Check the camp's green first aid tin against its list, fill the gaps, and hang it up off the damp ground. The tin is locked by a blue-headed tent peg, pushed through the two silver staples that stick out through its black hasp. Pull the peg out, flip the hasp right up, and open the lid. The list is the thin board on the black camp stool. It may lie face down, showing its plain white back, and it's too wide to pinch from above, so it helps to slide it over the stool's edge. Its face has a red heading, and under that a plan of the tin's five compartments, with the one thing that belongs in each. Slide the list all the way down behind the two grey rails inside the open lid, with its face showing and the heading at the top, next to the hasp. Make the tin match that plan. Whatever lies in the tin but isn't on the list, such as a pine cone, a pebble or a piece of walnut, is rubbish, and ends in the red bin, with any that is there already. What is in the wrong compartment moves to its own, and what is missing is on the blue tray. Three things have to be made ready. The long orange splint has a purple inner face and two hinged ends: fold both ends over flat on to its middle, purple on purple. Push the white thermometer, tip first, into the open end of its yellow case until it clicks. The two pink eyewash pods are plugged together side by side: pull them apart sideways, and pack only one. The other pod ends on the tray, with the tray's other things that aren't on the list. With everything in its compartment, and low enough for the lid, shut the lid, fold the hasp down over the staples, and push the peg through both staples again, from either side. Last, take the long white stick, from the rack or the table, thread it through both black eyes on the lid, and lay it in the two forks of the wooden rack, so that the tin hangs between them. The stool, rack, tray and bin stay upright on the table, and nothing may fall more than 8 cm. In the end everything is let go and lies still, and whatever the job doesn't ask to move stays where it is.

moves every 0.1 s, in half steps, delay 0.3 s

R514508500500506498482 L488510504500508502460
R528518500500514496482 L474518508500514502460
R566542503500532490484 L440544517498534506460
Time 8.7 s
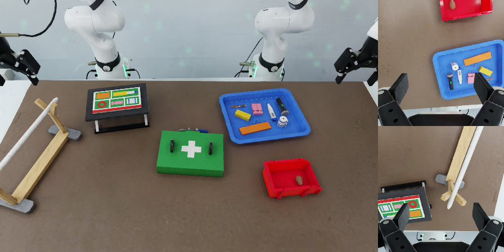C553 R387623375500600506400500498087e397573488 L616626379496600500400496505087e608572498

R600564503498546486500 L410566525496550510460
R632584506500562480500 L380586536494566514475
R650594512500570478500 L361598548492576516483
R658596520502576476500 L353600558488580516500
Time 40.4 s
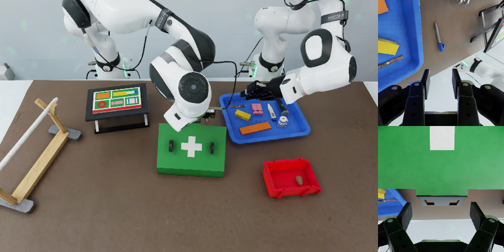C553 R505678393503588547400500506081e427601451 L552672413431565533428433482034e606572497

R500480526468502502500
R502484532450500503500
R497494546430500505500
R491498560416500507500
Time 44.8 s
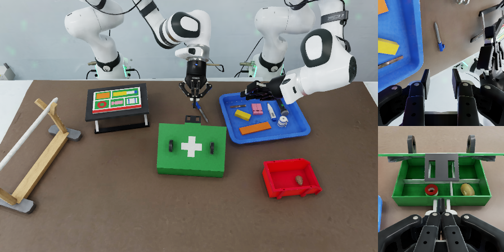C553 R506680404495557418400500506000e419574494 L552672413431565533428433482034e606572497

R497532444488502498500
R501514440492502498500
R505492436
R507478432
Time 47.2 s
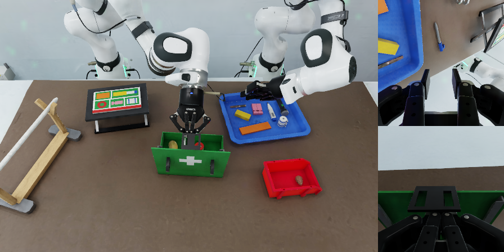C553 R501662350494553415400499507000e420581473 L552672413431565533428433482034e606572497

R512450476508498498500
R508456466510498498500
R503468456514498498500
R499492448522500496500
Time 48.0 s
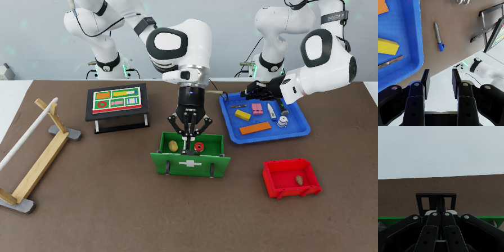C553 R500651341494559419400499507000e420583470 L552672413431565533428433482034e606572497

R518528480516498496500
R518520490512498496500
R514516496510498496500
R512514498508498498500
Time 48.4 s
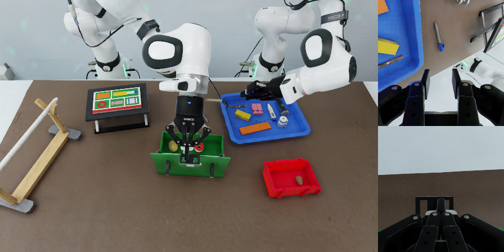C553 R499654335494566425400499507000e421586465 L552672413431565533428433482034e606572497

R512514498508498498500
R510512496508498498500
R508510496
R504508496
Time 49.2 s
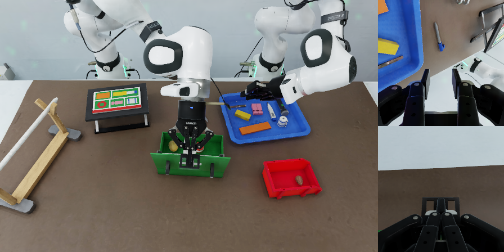C553 R501656334496570429400500506000e421588462 L552672413431565533428433482034e606572497

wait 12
R498490510 L484502500498502506531
R500480516 L468504500498502510531
R494460536500502498500 L424512499494502524529
R485442554502504498500 L384518497492504536515
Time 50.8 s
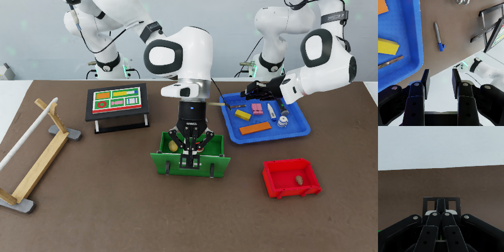C553 R502656334496570429400500506000e421588462 L552672413431565533428433482034e606572497

R451446577506514492500 L348530498487504546500
R419460595512522488500 L326540498487502552500
R379490608516532482500 L318544498485500554500
R350516618520542478500 L316544496483500554500
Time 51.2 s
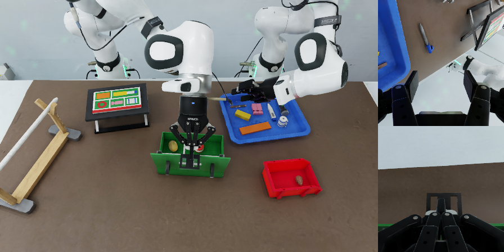C553 R503653338497572430400502507000e420586465 L542672413424557533437424484064e604573494

R336532622520548476500 L318542494481498554500
R332538624518552474500 L318538490481496552500
R334538622516554474540 L328534482481494550500
R336536620514556474540 L336532478481492546500
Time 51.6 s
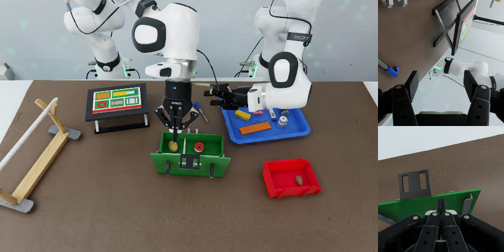C553 R488653352493580440403508522000e415578477 L514677414411535531461408490064e599577483

R338532618514558476540 L370526476486492536500
R340530616512560478540 L402520477488494526500
R341530614512562482531 L442510477492496516500
R340530616512562484519 L470500480494496510500
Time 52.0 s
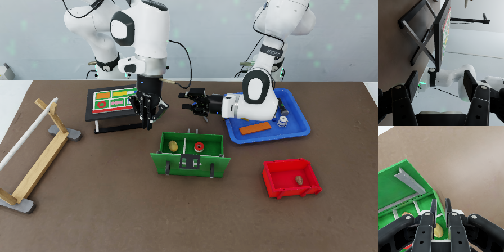C553 R465661369488589455413513548021e409572494 L489681415404513526486401498064e592583470

R342528616514562486506 L486492482496496506500
R345528614512562488500 L490490488496496504500
R347528614512564490500 L492490490496498504500
R349528612512564492500 L492490492
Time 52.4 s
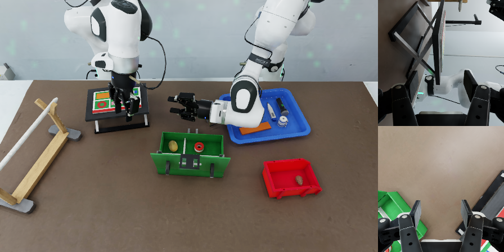C553 R442669386485594470431512572059e405571509 L481684414403507525493400500064e588589463

R357530608510562496500 L494492494
R365530602508560498500 L496496496
R393534581504550498500
R417538561502540498500
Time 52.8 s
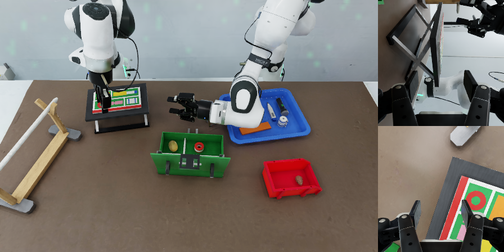C553 R419677403481597487456504590059e403571520 L480683413403506524494400501064e588589463

R452534535498526500500
R476530516494516500500
R492516498490510500500
R496506490490508500500
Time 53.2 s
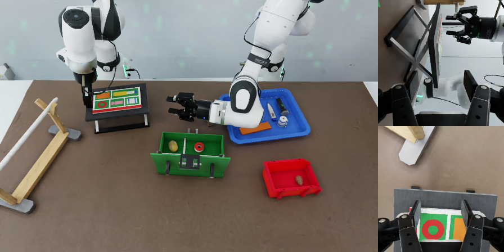C553 R403684416480598498477497597059e403573526 L480683412403505524495400502064e588589463

R496500486490508500500
R496500486490506500500
R496500488490506500500
R496500488492506500500
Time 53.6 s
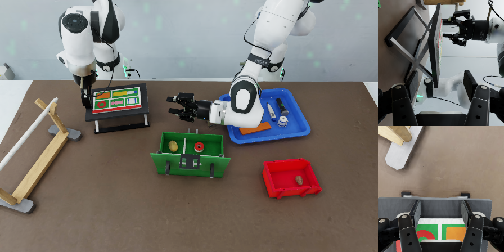C553 R401688418480598500480496598059e403573526 L480683412403505524495400502064e588589463

R496500488492506500500
R496500490492504500500
R496500494494502500500
R494498496
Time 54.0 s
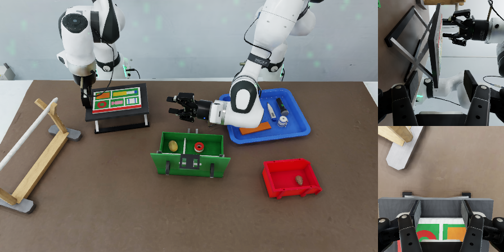C553 R401688418480598499481497598059e403573526 L480683412403505524495400502064e588589463

R494498496
R494498498
R494498498
R496498500
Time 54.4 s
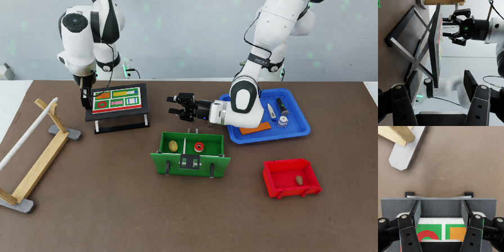C553 R402688417480598497482499598059e403573527 L480683412403505524495400502064e588589463

R496498500
R496498500
R500498502
R504498502
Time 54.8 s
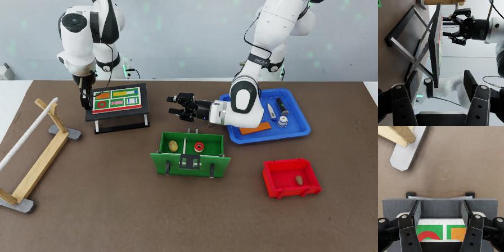C553 R401688416481598496482500598059e403573527 L480683412403505524495400502064e588589463

R514498504
R524496506
R538496508
R550496511
R558500513
R562498515
R564498517
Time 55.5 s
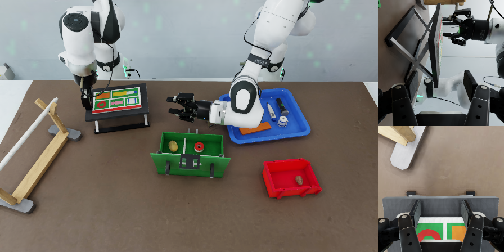C553 R403688416480598496483501598059e403573527 L480683412403505524495400502064e588589463

R564502519
R566504519
R572498521
R582498523
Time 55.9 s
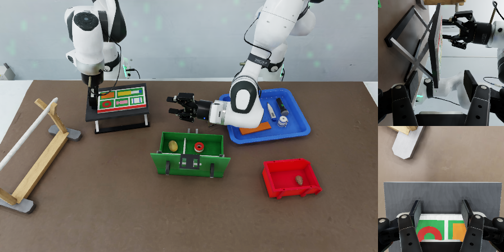C553 R408688417479598494482502598059e403573527 L480683412403505524495400502064e588589463

R574500523
R560504519506502498500
R548508517506502498500
R546508515506502498500
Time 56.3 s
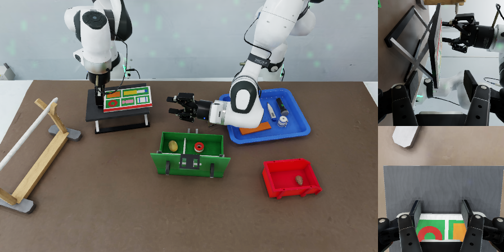C553 R415688418479598494482503598059e403573528 L480683412403505524495400502064e588589463

R546504515508502498500
R546502515508500498500
R546500515508500498500
R544504513508500498500
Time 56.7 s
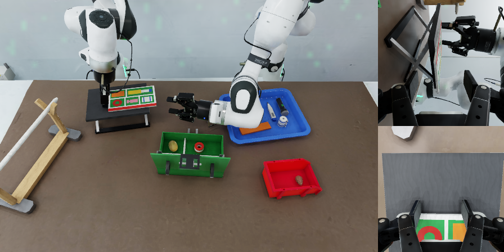C553 R418688419479597493482503598059e403573528 L480683412403505524495400502064e588589463

R538504510508500498500
R534502510506502498500
R530502508508502498500
R530500508508502498500
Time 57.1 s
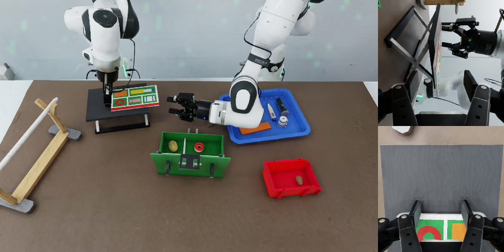C553 R421688420479597493482503598059e403573528 L480683412403505524495400502064e588589463

R500500500500500500500
hold
hold
hold
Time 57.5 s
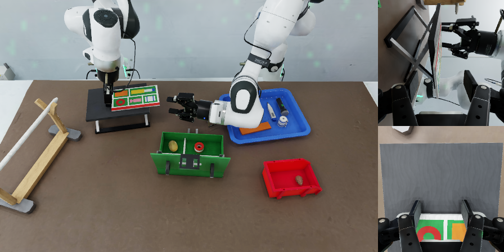C553 R421688420479597493482503598059e403573528 L480683412403505524495400502064e588589463

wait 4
R500488500 L488500504
R498476500 L476502506
R498446494 L456502509
R498418490500500496500 L440506511
R504378470502498490500 L432508509
R509352452504496482500 L430510507
R515338436508494476500 L440510503
R519334428510494472500 L452510499
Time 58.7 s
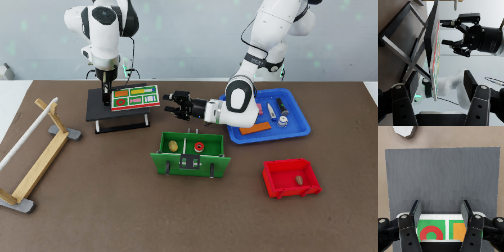C553 R420684419479597493484504599059e403573530 L474682415404504526496400502064e586590462

R521338422510494472500 L472508494500494498500
R525346416512494472500 L484506490500494498500
R525378424514494476500 L494506488500494498500
R523406432514494480500 L496504488500494498500
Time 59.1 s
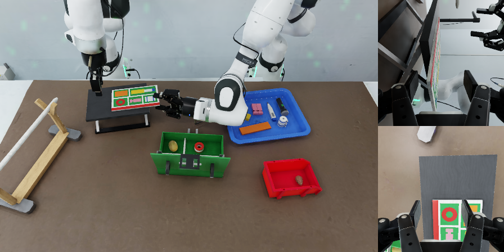C553 R420661411488599492484506599059e401574531 L466683417404504527496400502064e583592462

R519448450514494486500 L496504488500494498500
R516474466512494490500 L496504488500494498500
R512490480510494494500 L496504492
R512494490510494494500 L496502496
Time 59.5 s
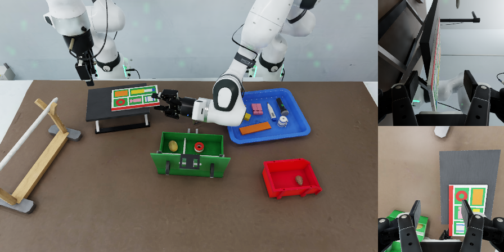C553 R422643402498600493485507599059e401572525 L465683417404504526496400502064e582592461

R510492494508494494500
R510490496508494496500
R506492492506494496500
R504496492504496498500
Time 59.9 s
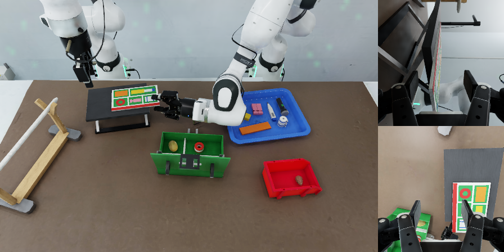C553 R423642399500600495485505599059e401571521 L465684416403505524495400501064e582592461

R502500494
hold
hold
hold
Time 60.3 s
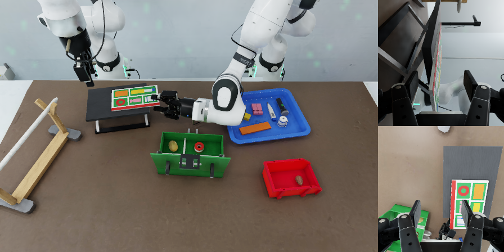C553 R423640399502600497482503598059e401571519 L464684416403505524495400501064e582592461

R502498504
R502498504
R500498504
R500498504
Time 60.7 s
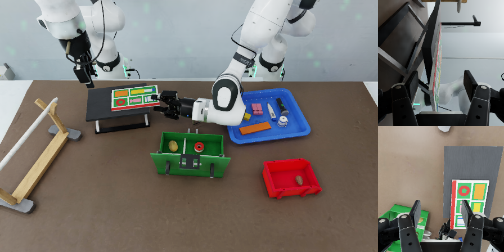C553 R424641398502600498482502598059e401571517 L464684416403505524495400501064e582592461

R500498504
R500498504
R500498504
R500498504
R500498504
R500498504
R500500504
R500502504
R500504504
R498504504
R498504502
R498504502
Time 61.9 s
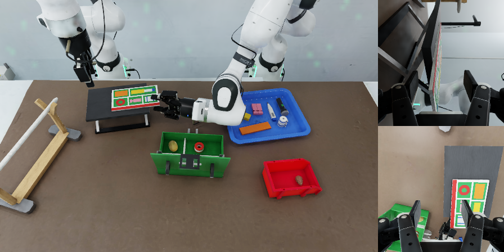C553 R424640398502600497482503598059e401571518 L464684416403505524495400502064e582592461

hold
hold
hold
hold
hold
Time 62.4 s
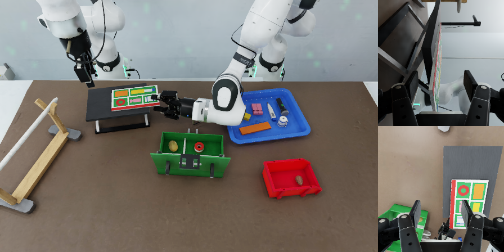C553 R424641399502600498482502598059e401571518 L464684416403505524495400502064e582592461

hold
L502500500500500500460
L502500500500500500460
L502498500500500500460
L502496500500500500460
L502494500500500500471
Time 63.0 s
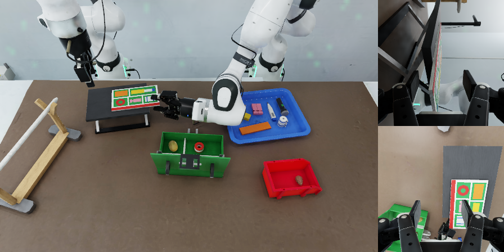C553 R424640399502600498482502598059e401571518 L464684416403505524495400502054e582592461

L502492500500500500479
L502490500500500500494
L502486500500500500494
L502484500500500500494
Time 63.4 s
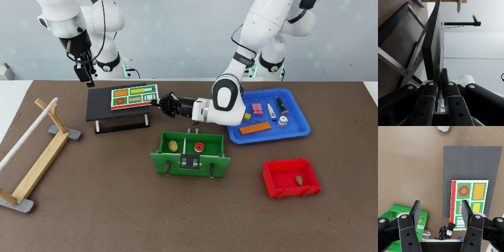C553 R424640399502600498482502598059e401571518 L464684416403505524495400502006e582592461

L502480500
L502466500
L502454500
L510432490494500498494
L520414482490500498494
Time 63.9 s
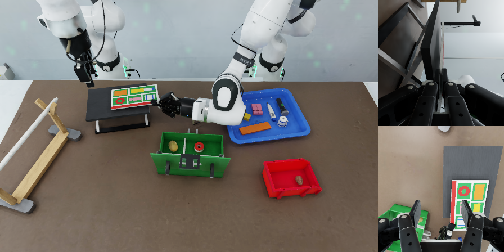C553 R424640399502600498482503598059e401571518 L464683416403505524495400502006e582592462

L545404457474500496494
L567402435460500495494
L589406411444502493494
L601412395432504493494
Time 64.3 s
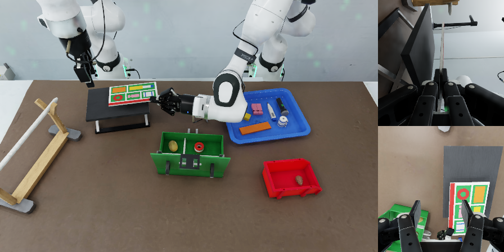C553 R424641399502600498482503598059e401571518 L465675413403505523497400507006e584589465

L605418387424506493494
L603420387422508493494
L601422387422512493494
L599422389424514491494
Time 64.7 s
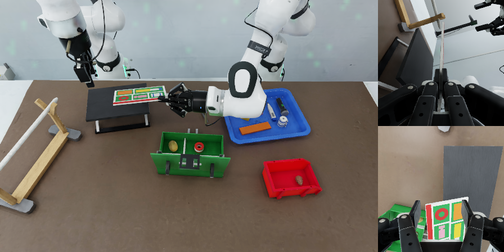C553 R424641399502600498482503598059e401571518 L477661398403513519495406535006e590583471

L597422389424518491494
L597422387424520491494
L597424387424522489494
L598428381426524489494
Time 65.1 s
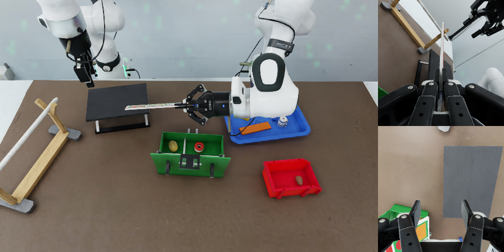C553 R424641399502600498482503598059e401571518 L492649379404523514493428569006e594582472

L592440381430524487494
L586452381436524487494
L565476395450522489494
L547498409462518492494
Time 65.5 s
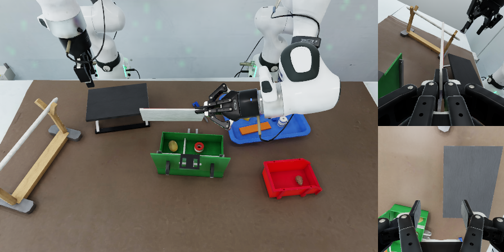C553 R424641399502600498482503598059e401571518 L508634363406532509496462592006e598583469

L525522432478514492494
L511536448488512494494
L504536466496510494494
L506532478498508496494
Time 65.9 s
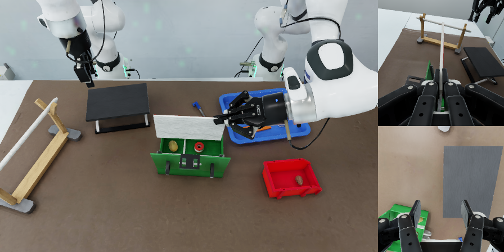C553 R424641399502600498482503598059e401571518 L518628348408538506502488599006e599588462

L508522488500506494494
L508516496500506494494
L510510500500506494494
L510510502500504494494
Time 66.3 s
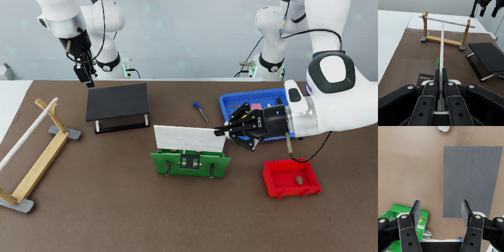C553 R424641399502600498482503598059e401571518 L518631342408539507504491600006e599592456

L510512502500504494494
L510514502502504494494
L508510500
L506506498
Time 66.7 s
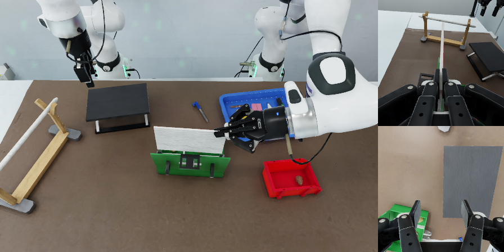C553 R424641399502600498482503598059e401571518 L518631342408539507504492600006e599593455

L504504496
hold
hold
hold
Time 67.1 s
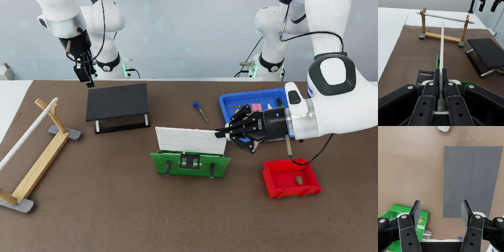C553 R424641399502600498482503598059e401571518 L519633342409541509506492599006e599593455

hold
hold
hold
hold
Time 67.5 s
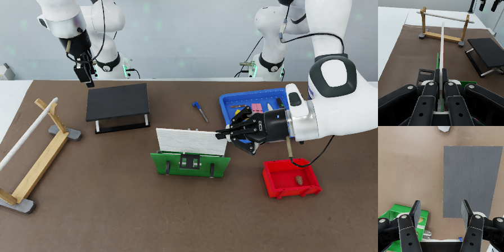C553 R424641399502600498482503598059e401571518 L519633342409541509506491599006e599594454

hold
L498502502
L498506500502498500494
L496510498
L494516496504496500494
L492520494506496500494
L492520494506494500494
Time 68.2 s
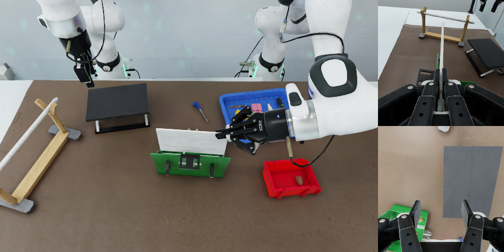C553 R424641399502600498482503598059e401571518 L519633342409541509505490599006e599594454

L490518492504494500494
L490512494
L490508494
L490504494
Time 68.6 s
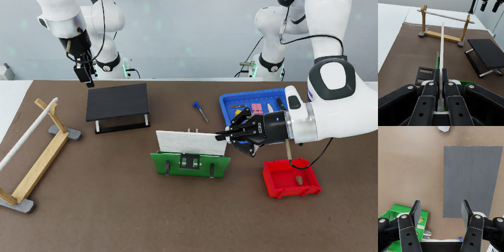C553 R424641399502600498482503598059e401571518 L519635342409541509505487599006e599595453

L492504494
L492504494
L492504496
L494504498
